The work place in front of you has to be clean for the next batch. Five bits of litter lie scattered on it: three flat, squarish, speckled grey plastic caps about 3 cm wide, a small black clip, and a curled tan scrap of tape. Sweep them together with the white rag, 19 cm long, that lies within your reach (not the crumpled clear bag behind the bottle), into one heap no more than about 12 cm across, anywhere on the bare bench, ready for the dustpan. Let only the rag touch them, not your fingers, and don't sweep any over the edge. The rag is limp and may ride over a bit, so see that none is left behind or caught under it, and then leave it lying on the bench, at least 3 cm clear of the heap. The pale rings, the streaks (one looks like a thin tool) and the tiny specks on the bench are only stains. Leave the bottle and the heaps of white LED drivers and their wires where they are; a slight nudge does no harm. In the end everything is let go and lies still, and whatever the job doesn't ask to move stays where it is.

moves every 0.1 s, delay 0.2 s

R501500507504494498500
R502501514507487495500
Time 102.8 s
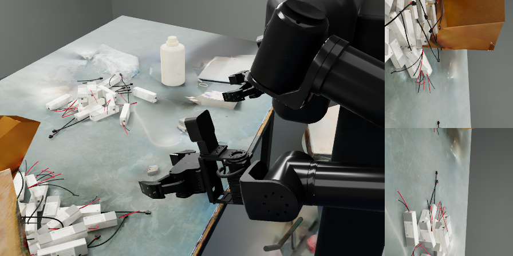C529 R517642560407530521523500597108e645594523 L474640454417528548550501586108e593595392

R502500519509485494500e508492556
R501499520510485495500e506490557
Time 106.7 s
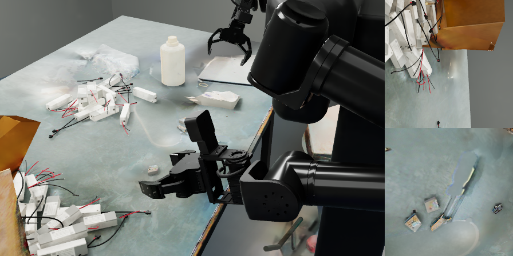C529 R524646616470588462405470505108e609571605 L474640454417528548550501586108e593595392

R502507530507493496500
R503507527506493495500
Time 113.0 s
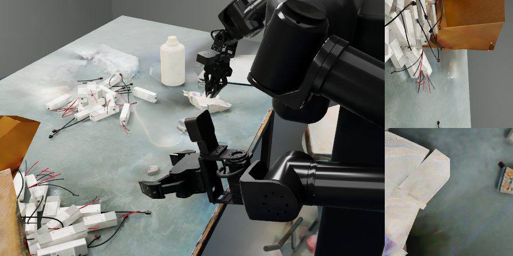C529 R514681629476597495425485564009e587567611 L474640454417528548550501586108e593595392

R490499492499519501492
R488499493499519500492
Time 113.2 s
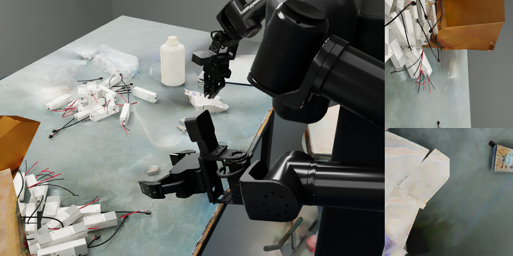C529 R513681628475597499436484575009e587567611 L474640454417528548550501586108e593595392

R489499494499519500492
R488499494500518500492
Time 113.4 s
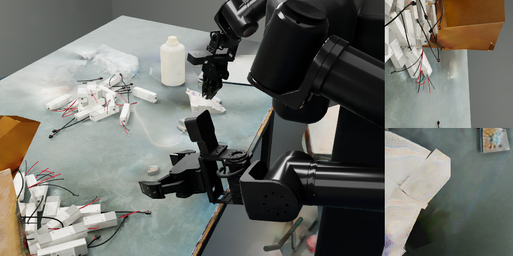C529 R511680627474597502447484584009e585567611 L474640454417528548550501586108e593595392

R491500494500519500492
R490500494499519500492
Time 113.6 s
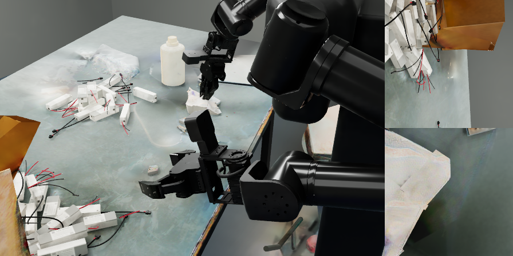C529 R509680626475597506460484590009e582566611 L474640454417528548550501586108e593595392

R492500496499520500492
R491500497500520500492
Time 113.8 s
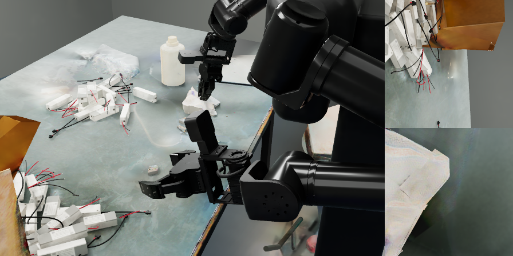C529 R507680625476597509473484595009e579566612 L474640454417528548550501586108e593595392

R490500498500519500492
R489500499500519500492
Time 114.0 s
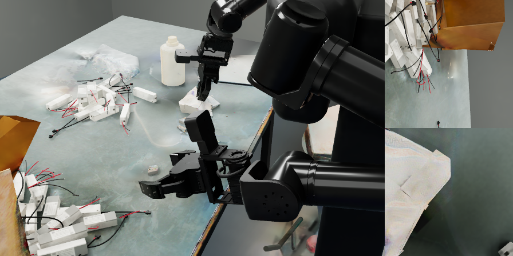C529 R505680625477597513488484598009e576567612 L474640454417528548550501586108e593595392

R490501500500520500492
R490501499499520500492
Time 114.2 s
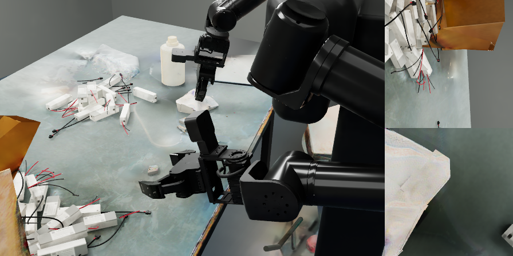C529 R503680624479597516501484599009e573567611 L474640454417528548550501586108e593595392

R490501499499519500492
R490500499500519500492
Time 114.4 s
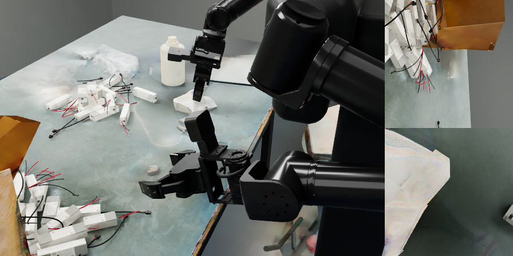C529 R502680625482597519516484597009e571568611 L474640454417528548550501586108e593595392

R491500499500520500492
R491501500499520500492
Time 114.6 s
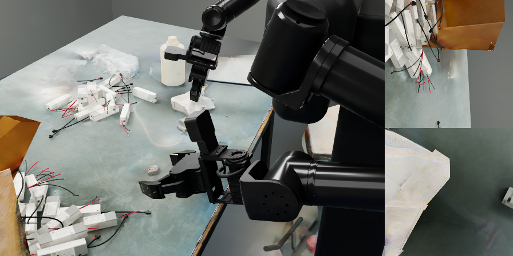C529 R500680625485597521530484594009e568569611 L474640454417528548550501586108e593595392

R491501500500520500492
R492501500500520500492
